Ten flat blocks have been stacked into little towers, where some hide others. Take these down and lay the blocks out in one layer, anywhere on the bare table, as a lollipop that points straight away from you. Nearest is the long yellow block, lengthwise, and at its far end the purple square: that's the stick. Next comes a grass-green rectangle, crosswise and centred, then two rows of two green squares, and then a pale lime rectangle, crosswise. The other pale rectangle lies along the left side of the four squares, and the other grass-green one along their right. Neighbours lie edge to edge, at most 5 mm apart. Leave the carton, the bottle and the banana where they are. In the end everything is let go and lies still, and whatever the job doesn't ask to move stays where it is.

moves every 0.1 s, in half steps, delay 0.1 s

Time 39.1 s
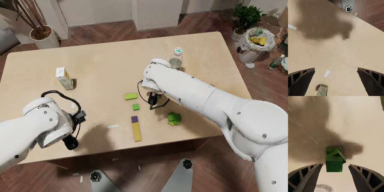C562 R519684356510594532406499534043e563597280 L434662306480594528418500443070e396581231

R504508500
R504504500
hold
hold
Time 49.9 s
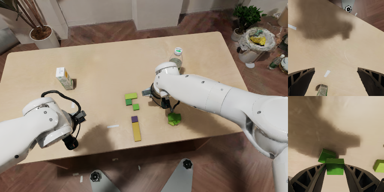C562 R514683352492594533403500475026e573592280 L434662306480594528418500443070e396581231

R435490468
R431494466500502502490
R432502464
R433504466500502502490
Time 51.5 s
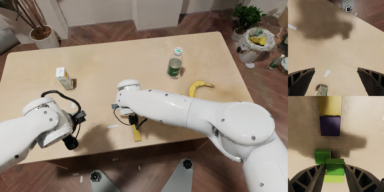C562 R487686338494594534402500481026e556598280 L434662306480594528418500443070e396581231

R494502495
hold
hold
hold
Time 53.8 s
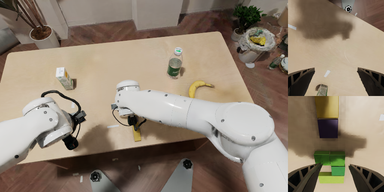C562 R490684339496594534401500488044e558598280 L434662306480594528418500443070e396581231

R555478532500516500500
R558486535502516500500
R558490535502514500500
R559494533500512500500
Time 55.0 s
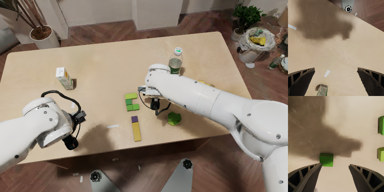C562 R516684352503594534401500510044e569597280 L434662306480594528418500443070e396581231

R513506508500504500500
R513506508500504500500
R513506508500504500500
R513506506500504500500
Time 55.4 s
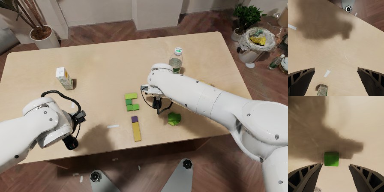C562 R519685354504594534401500514044e569597279 L434662306480594528418500443070e396581231

R509502505
R504500502
hold
hold
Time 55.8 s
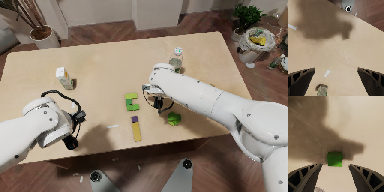C562 R520686354505594534401500515044e569598279 L434662306480594528418500443070e396581231

hold
R502508502
R502514502500502500500
R502516500
R498516500
R500516500
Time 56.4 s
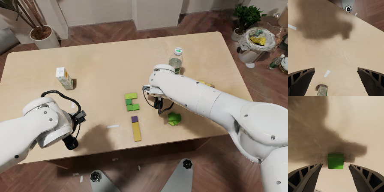C562 R520688355505594534401499516044e568599279 L434662306480594528418500443070e396581231

R500516500
R500512498
R498506498
hold
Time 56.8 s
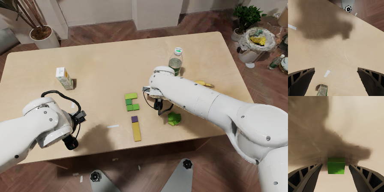C562 R520690355505594534401499516044e567600279 L434662306480594528418500443070e396581231

hold
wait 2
R500502500500500500474
R500502500500500500474
R500500500500500500485
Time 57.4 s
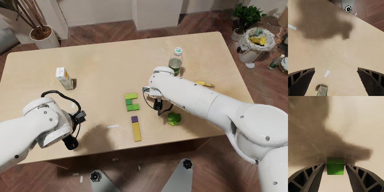C562 R520690355505594534401499516030e567600279 L434662306480594528418500443070e396581231

R500500500500500500492
R500500500500500500492
R500500500500500500492
R500492500
R500482500
R475468493500492500490
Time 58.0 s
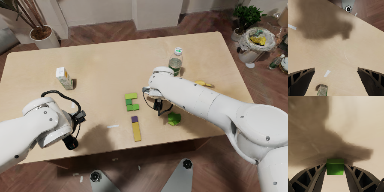C562 R520690354505594534401500515026e567600279 L434662306480594528418500443070e396581231

R449460488500482500490
R441460485500478502490
R437474485502480502490
R434486482502482500490
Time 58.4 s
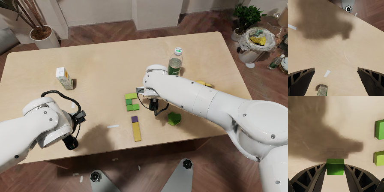C562 R512684352502594534400500504026e566597280 L434662306480594528418500443070e396581231

R434494478500482500490
R455494487500488500490
R467500492500490500490
R469506492500488500490
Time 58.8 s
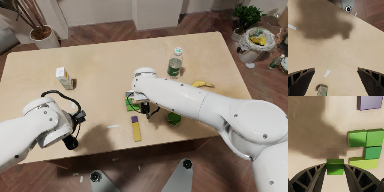C562 R501683348498594534400500494026e562597280 L434662306480594528418500443070e396581231

R471508493500488500490
R479508492500492500490
R483508494500494500490
R485506494500494500490
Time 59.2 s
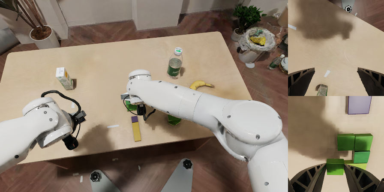C562 R496685347495594534401500488026e559597280 L434662306480594528418500443070e396581231

R487506494500494500490
R487506494
R487506494500494500490
R489504495
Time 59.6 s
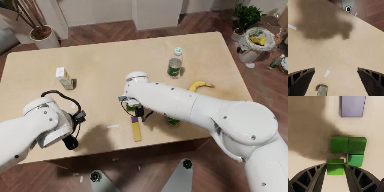C562 R492686346494594534401500483026e557598280 L434662306480594528418500443070e396581231

R496502498
hold
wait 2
R500506500
R500512500
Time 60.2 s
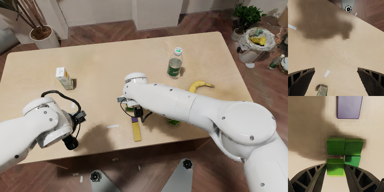C562 R492686346494594534402500483026e557598280 L434662306480594528418500443070e396581231

R500516498
R500512498
R500506500
hold
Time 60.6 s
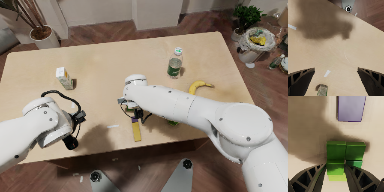C562 R492689346494594534402500482026e556599279 L434662306480594528418500443070e396581231

hold
hold
hold
R500500500500500500540
R500500500500500500540
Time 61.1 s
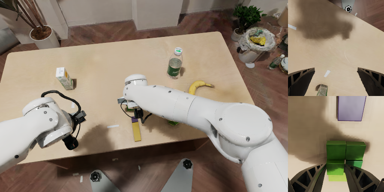C562 R492689346494594534402500482036e556599279 L434662306480594528418500443070e396581231

R500500500500500500536
R500498500500500500517
R500486500500500500505
R500474500
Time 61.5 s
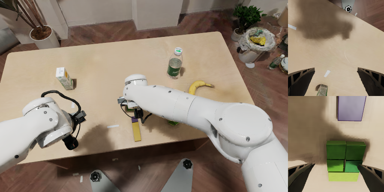C562 R492688345494594534402500482072e558598280 L434662306480594528418500443070e396581231

R521446490
R544426481500502500500
R561438479
R563460477502504502500
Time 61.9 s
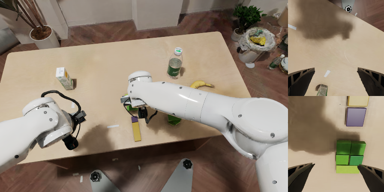C562 R498679342495594533402501483072e565595280 L434662306480594528418500443070e396581231

R563476475
R563482473
R566486471
R565490473500504500500
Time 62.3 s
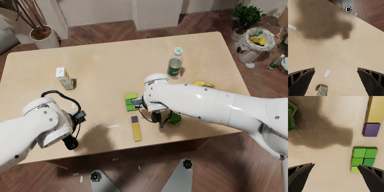C562 R510675336494594534401500484072e580591278 L434662306480594528418500443070e396581231

R567492473
R568494471
R563496473e560504467
R540496484e539506476
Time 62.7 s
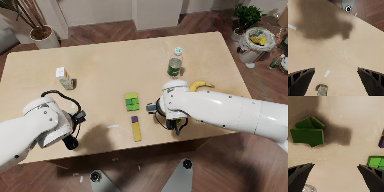C562 R522674330495594534401500485072e592590273 L434662306480594528418500443070e396581231

R532504484500504500500
R530504483
R530504485
R525504489
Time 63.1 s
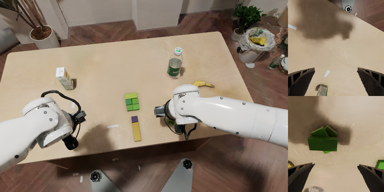C562 R530675327496594534401500487072e599590269 L434662306480594528418500443070e396581231

R521504490
R517504490
R515502492
R515502492
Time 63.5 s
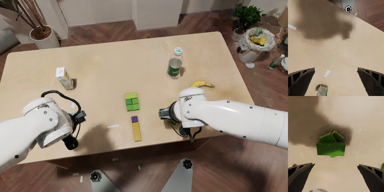C562 R533675325496594534401500487072e602590267 L434662306480594528418500443070e396581231

R515502492
R513502493
R506502497
hold
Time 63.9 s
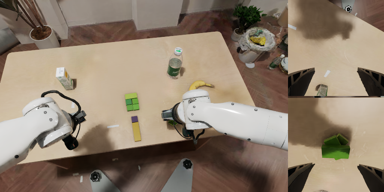C562 R535675324496594534401500487072e604590266 L434662306480594528418500443070e396581231

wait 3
R500514498500504500500
R500528498
R498532498498504500500
R498520498
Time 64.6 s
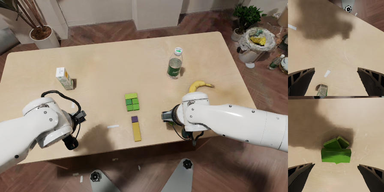C562 R535679324496594534401500489072e603591266 L434662306480594528418500443070e396581231

R498514500
R500516500
R500516500
R500516500
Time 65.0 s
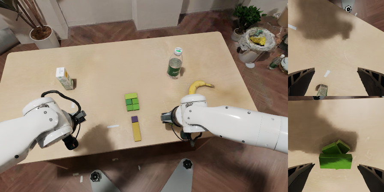C562 R535682324496594534401500490072e602593266 L434662306480594528418500443070e396581231

R500516502
R500516500
R500510500
R500504500
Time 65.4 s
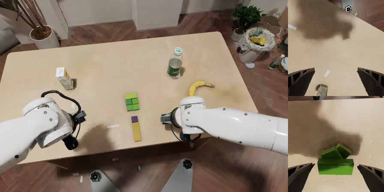C562 R535685324496594534401500490072e602594266 L434662306480594528418500443070e396581231

hold
hold
hold
R500500502500502500474
R500500502500500500474
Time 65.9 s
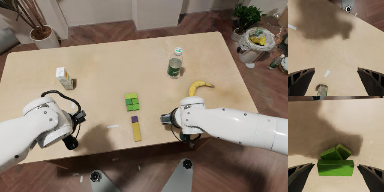C562 R535685324497594534401500490062e602594266 L434662306480594528418500443070e396581231

R500500500500500500485
R500500500500500500492
R500500500500500500492
R500500500500500500492
R500492500
R500482500
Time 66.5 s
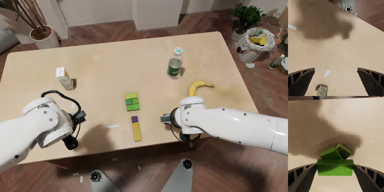C562 R535685324497594534401500490055e601594267 L434662306480594528418500443070e396581231

R471476505
R440474513502496500490
R438478513502494502490
R438486513
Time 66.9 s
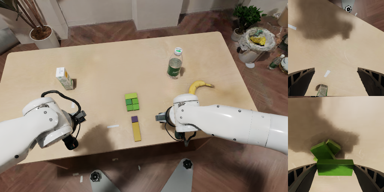C562 R529682324496594533401500489055e597594269 L434662306480594528418500443070e396581231

R432490514
R434492511502496500490
R434496511
R430498512500496500490
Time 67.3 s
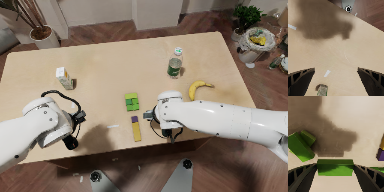C562 R517681326496594534401500487055e588595274 L434662306480594528418500443070e396581231

R435498509
R437502509e449520510
R439506509500498500490e447522508
R439508505
